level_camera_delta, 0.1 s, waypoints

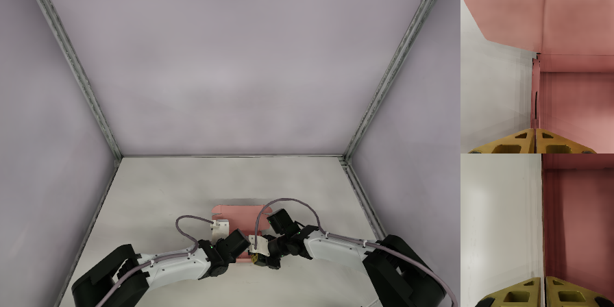R 88 817 303, -62 79 1, 0 -1 100, 1. L -28 806 343, 0 80 61, 100 -1 1, 0. Camera 861, 0 71 70, 100 -1 0

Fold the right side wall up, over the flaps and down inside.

R500500500500500500499 L488482498500502500500
